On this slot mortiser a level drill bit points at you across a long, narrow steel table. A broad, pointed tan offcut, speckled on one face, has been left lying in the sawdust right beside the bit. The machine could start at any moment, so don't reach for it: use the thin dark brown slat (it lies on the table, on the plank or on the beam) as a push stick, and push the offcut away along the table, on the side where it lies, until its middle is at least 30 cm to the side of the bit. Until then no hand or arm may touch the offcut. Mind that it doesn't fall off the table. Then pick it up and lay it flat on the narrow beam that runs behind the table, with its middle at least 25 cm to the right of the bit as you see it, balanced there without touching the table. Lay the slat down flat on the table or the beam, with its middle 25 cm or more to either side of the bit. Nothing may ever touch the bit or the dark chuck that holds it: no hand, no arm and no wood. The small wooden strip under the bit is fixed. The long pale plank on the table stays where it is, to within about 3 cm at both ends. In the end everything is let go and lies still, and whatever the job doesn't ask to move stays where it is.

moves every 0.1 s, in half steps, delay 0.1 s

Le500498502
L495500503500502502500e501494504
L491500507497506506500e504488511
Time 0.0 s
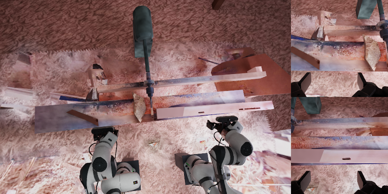C579 R630799270496588547600500508090e624755119 L452798255495588548599500511090e481755107

L486502510497510508500e505480519
L477502517494516511500e509470530
L468500521492520515500e512460540
L457498527491524519500e516450551
L450498534489526520500e518442564
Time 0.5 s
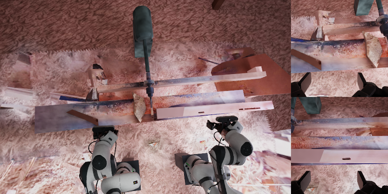C579 R630799270496588547600500508090e624755119 L450799256495589546600504502090e481753109

L443500539486530522500e518436574
L440504543484532524500e517432582
L436508546484536524500e516430592
L433512548482538525500e513432597
L431516552480542525500e509434605
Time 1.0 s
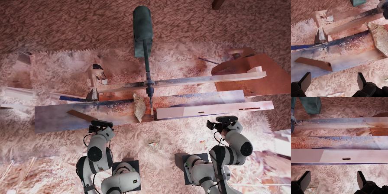C579 R630799270496588547600500508090e624755119 L441802261492592539596518479090e482742121

L429520553480546523500e504436612
L424526555478548523500e499438617
L420532556478550521500e492444622
L418538556477552519500e485448627
L418544558477554517500e479454630
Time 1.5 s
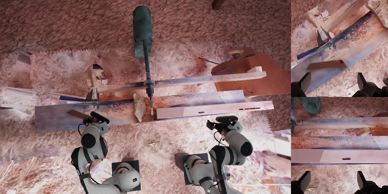C579 R630799270496588547600500508090e624755119 L429807267489595530583526451090e482733137

L416550557477556515500e473462631
L416556555478558513500e466468632
L414562553478558511500e460476631
L415568551478558509500e455484628
L415572549481558507500e449492625
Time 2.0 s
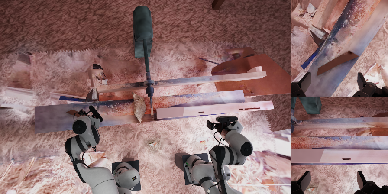C579 R630799270496588547600500508090e624755119 L414818274488597519557522421090e477727158

L416578545481558505500e444500621
L418582541484558501500e439506616
L419584536484556499500e436514609
L422584532486554498500e435520603
L425586528486552498500e434524597
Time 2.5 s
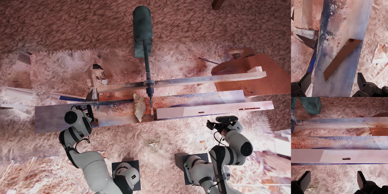C579 R630799270496588547600500508090e624755119 L400834279491599510523512404090e467727178

L429584527488552496500e433528588
L432584521491548494500e434532581
L436582518493546495500e436534571
L443578517493542493500e437536563
L451572516495540493500e442534555
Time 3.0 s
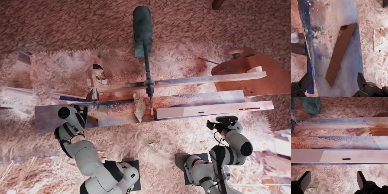C579 R630799270496588547600500508090e624755119 L387851280495600503492502400090e456732192

L457564515497536493500e448534548
L461558514499532494500e453532539
L468550513499526494500e458528532
L474540512501522494500e466524525
L480528513503518494500e473520518
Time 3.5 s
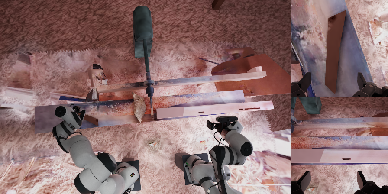C579 R630799270496588547600500508090e624755119 L380864279498600499472498404090e448737200

L486516512503512496500e482512511
L492506513505508497500e489508506
L494498513504504499500
L496494513
L496494512
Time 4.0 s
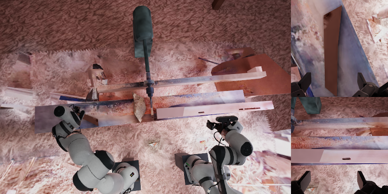C579 R630799270496588547600500508090e624755119 L379868279499600498466498406090e445739202

L496496512
L498496510
L498496510
L498496510
L498496510
L498496510
L498496510
L497498506
L497500504
hold
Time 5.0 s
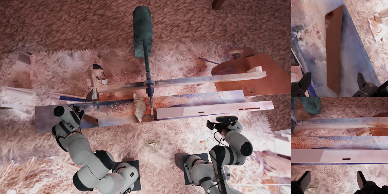C579 R630799270496588547600500508090e624755119 L378867281499600499466499406090e445740202

hold
hold
L506518501500500498478
L514534500500500498478
L529558499500500500479
L541578497500500500495
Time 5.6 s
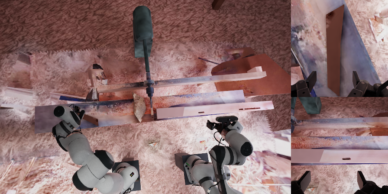C579 R630799270496588547600500508090e624755119 L379869281500600500465500406070e445740203

L548588494
L552590490
L542582491
L534574493
L521562495
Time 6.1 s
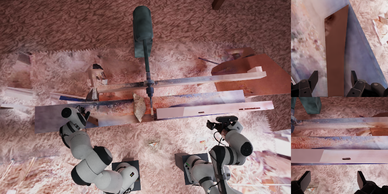C579 R630799270496588547600500508090e624755119 L386885281501600501464501407067e441744208

L513554496e481522517
L509542495e482518511
L507534495
L501518492
L497508491497498504500
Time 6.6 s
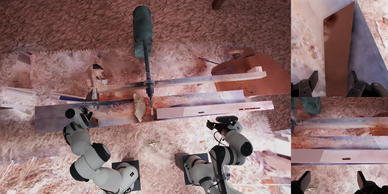C579 R630799270496588547600500508090e624755119 L388895281502600501465502406067e438748211

L497500493497498506500
L497498493497498506500
L499498494495498505500
L499498492495498503500
L499498492
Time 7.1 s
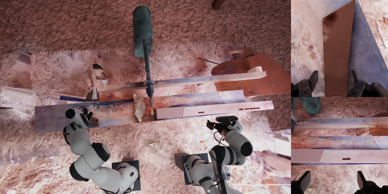C579 R630799270496588547600500508090e624755119 L388895281502600502465502406067e438749212

L499498492
L499498492
L499498492
L499498494
L501498494
L503498494
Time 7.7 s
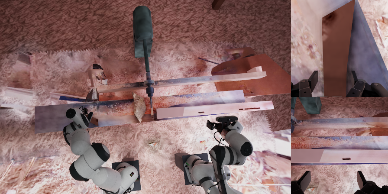C579 R630799270496588547600500508090e624755119 L387895281500600501466501406067e438749212

L503498494
L503498494
L501498494
L501498494
L501498494
L501498496
L503498496
L503498496
L503498496
L503498496
L501498496
L501498496
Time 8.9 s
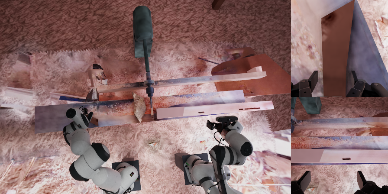C579 R630799270496588547600500508090e624755119 L388896281500600500466500406067e438749212

hold
hold
L500496498500500502460
L500496498500500502460
L500496498500500500460
L502496498500500500460
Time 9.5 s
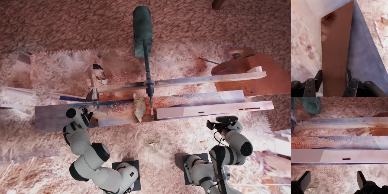C579 R630799270496588547600500508090e624755119 L388896281500600499466500406049e438749212

L503492496500500500460
L502492498502500500460
L502492498502500500460
L502492498
L502492498
L502492498
L502492498
L502472498
L502454498
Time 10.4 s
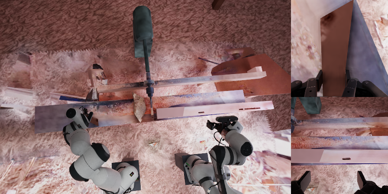C579 R630799270496588547600500508090e624755119 L388895280500600500466500406047e438748211

L516422501499498496490
L532398501495496491490
L585398512488484476490
L632408525484472461490
L666424541480466450490
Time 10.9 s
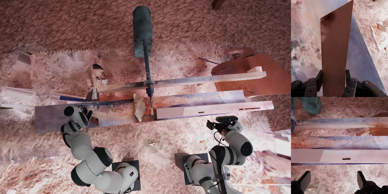C579 R630799270496588547600500508090e624755119 L393882280506600496469498405047e442743206

L676438551479462444490
L673448556477460442490
L669452558477460442490
L664456561477460442490
L664458563477460440490
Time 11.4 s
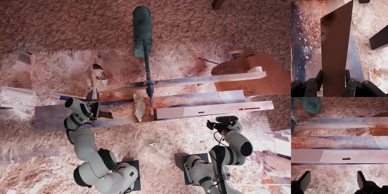C579 R630799270496588547600500508090e624755119 L426868284540590486491489401047e446741206

L664458565476458437490
L663456567476458437490
L663454567476458437490
L665450567476460437490
L668446566476460437490
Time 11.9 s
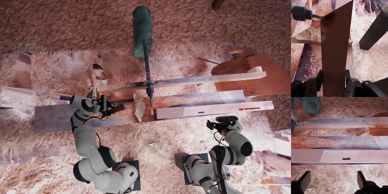C579 R630799270496588547600500508090e624755119 L457859292573567488510472404047e445744209

L668444562476458437490
L673444558476458437490
L674442554476458437490
L674446552474458437490
L674452552473458439490
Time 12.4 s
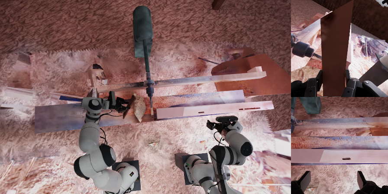C579 R630799270496588547600500508090e624755119 L489848301594535501519452414047e445746213

L667476555475460443490
L663496557474460445490
L620530562480468458490
L578554567486478471490
L534562568497484483490
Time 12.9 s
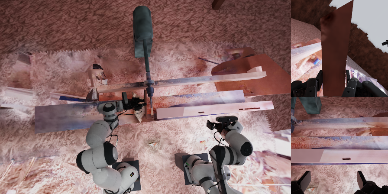C579 R630799270496588547600500508090e624755119 L519845306598506518517433427047e446749217

L509556572502488488490
L499546569504490490490
L500538563505490493490
L502530549505492497490
L504522537505494497490
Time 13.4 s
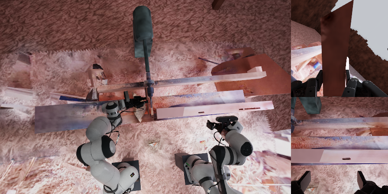C579 R630799270496588547600500508090e624755119 L522852313598501521516431430047e443757225

L505516529504496499490
L506512525504496499490
L504512525
L504512523
L504514523
L504514523
L504514523
L504514523
L504514523
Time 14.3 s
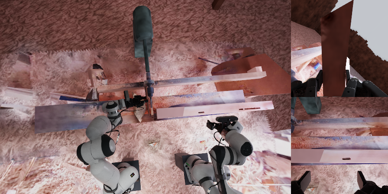C579 R630799270496588547600500508090e624755119 L522853314598501522516431430047e443759226

L505512521
L503508519
L502504512
L499500508
L497498506
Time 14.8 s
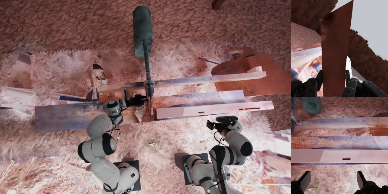C579 R630799270496588547600500508090e624755119 L523855316598501522517432429047e443761228

L497496506
L497496504
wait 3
L496514510
L495528517
L494540525
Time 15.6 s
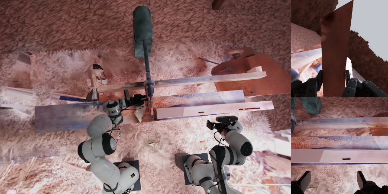C579 R630799270496588547600500508090e624755119 L522855317597500524517432429047e443762228

L496548528
L498550526
L498548524
L496542524
L492536523
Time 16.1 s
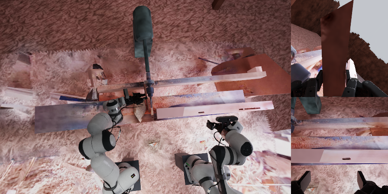C579 R630799270496588547600500508090e624755119 L521862323597499526518431430047e442768232

L485524528502506502490
L480516533502506502490
L478510537500506502490
L476506539498508502490
L464504523495508505490
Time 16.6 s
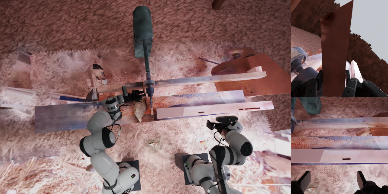C579 R630799270496588547600500508090e624755119 L517865330596499527520433428047e441774235

L452502508495506507490
L444500493492504515490
L442500481488504522490
L443498475484502534490
L448496471482502546490
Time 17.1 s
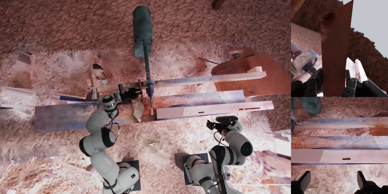C579 R630799270496588547600500508090e624755119 L509866334596505528524434429047e441774235

L451498466480502551490
L456502460479502553490
L460506457480500551490
L464510460480500547490
L462516459480500545490
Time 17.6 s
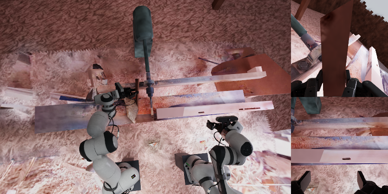C579 R630799270496588547600500508090e624755119 L501867334590532529543437435047e446762230

L458518461480500545490
L448524461478498549490
L439526462477498553490
L433530461477496557490
L431530462476496559490
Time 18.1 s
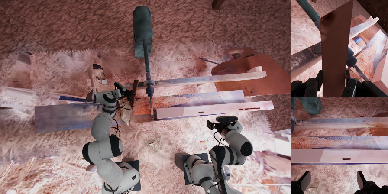C579 R630799270496588547600500508090e624755119 L494871331578557526560445442047e453754226

L431530462479496557490
L435528463481496552490
L445520467485498540490
L450516470487498532490
L454514472489498529490
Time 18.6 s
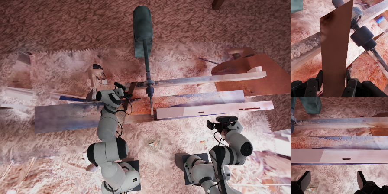C579 R630799270496588547600500508090e624755119 L485877328557579520575459448047e461750224

L457512475490498527490
L461510477492498525490
L469504479493498519490
L469504479493498519490
L467504478493498519490
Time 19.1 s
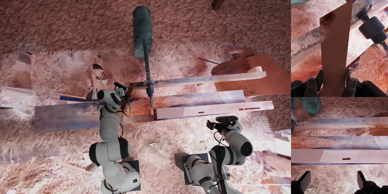C579 R630799270496588547600500508090e624755119 L481880327548586516579465450046e463750225

L465504478493498521490
L469502479495498517490
L475498482495498515490
L479496482498498512490
L479494482498500510490
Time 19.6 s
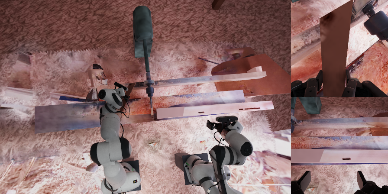C579 R630799270496588547600500508090e624755119 L479882326544589515581468451046e464750225

L479494482498500510490
L481494483496500510490
L481494483496500510490
L481494483496500510490
L481494483496500510490
L481494483496500510490
L484492485499498508490
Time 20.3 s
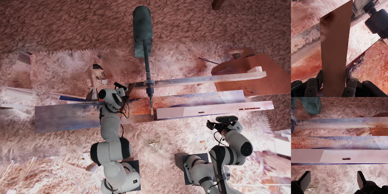C579 R630799270496588547600500508090e624755119 L478882325543589514581469451046e464749225

L488492486499498506490
L490494488
L492494489
L491494491
L491494491
L491494491
L491494491
L491494491
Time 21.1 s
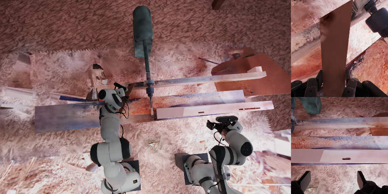C579 R630799270496588547600500508090e624755119 L477882325542590514582470451046e464749224

L491494491
L493494493
L497498495
hold
hold
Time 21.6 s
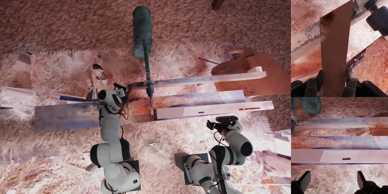C579 R630799270496588547600500508090e624755119 L476880324540591514583471452046e465748223

hold
L500504502
L500502502
L509486506
L517470509500502500490
L511436506501514506490
L504408503500524510490
L453420478502536514490
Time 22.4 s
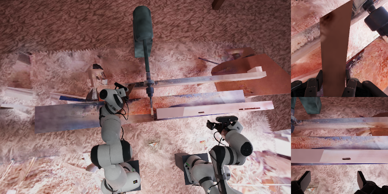C579 R630799270496588547600500508090e624755119 L477877324538592513582474449046e466746221

L403444458501542516490
L362480437501546516490
L342508424501550516490
L339520419501552516490
L345522420501554516490
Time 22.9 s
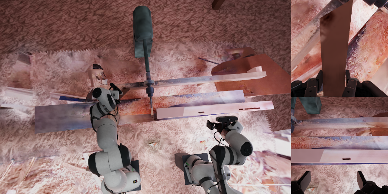C579 R630799270496588547600500508090e624755119 L456869315527596506569485429046e464741214

L350516423501554518490
L354512424501556518490
L354510426501556518490
L352510425503554517490
L349512429505554517490
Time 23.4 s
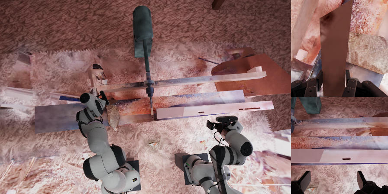C579 R630799270496588547600500508090e624755119 L425873300513599499545493411046e458740211

L347512429505554519490
L359520433503550517490
L370526438503546517490
L408542457502536511490
L435560473501528506490
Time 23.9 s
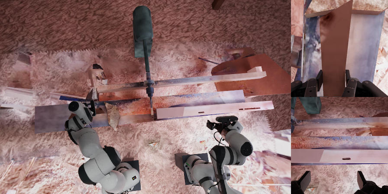C579 R630799270496588547600500508090e624755119 L397875287500600499518499402046e452740209

L467578491502518502490
L483590503500512502490
L491588509500510500490
L492580511500508498490
L494562513500508498490
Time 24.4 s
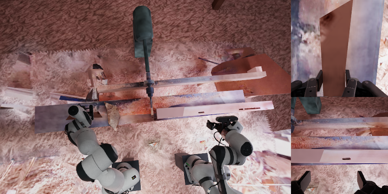C579 R630799270496588547600500508090e624755119 L392887283497600499511499401046e448744212

L493548515500506498490
L491532517502506498490
L491520517502506498490
L491514517502506498490
L492512515501506496490
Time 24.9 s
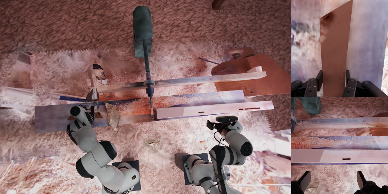C579 R630799270496588547600500508090e624755119 L392893283496600499510499401046e447747215

L492512515501506496490
L493514515501506496490
L494514513501506496490
L494514513501506496490
L494514513501506496490
L494514513501504496490
L494514513501504496490
L494514511
L494512509
L495512507
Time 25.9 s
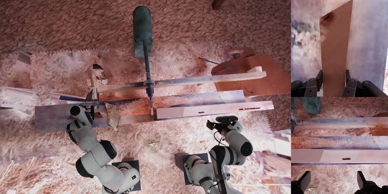C579 R630799270496588547600500508090e624755119 L391893284496600499509499400046e446747216

L495510507
L497506504
L501504504
L504502503
L504500503
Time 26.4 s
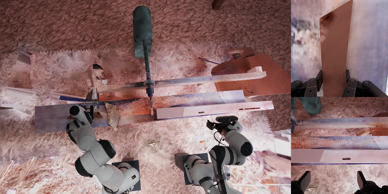C579 R630799270496588547600500508090e624755119 L390894284497600499508500400046e445749216

L504500503
hold
hold
hold
hold
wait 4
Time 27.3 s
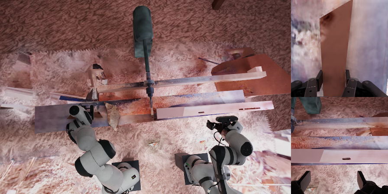C579 R630799270496588547600500508090e624755119 L391894285498600499508499400046e445749216

hold
hold
hold
hold
L500500500500500500522
L500500500500500500522
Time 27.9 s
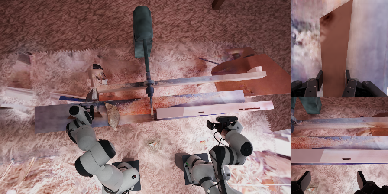C579 R630799270496588547600500508090e624755119 L391894285498600499508499400046e445749216

L500500500500500500522
L500500498500500500515
L503502496
L503504496
L503504496
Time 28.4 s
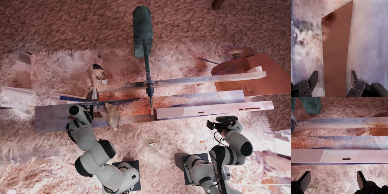C579 R630799270496588547600500508090e624755119 L391894285498600499508500400068e445748216

L503504496
L503504496
L503504496
L503502496
L503502496
L503480496
L503456496500502500500
L506418499496518499522
L510382500494534499522
L551392512492548501521
L587416524489558502509
L622454534487564504500
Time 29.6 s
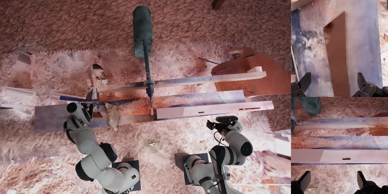C579 R630799270496588547600500508090e624755119 L394881288500600497492498400090e448744212

L644484539485566504500
L649500540485568506500
L647502540485568506500
L628500535487562506500
L612500534489558506500
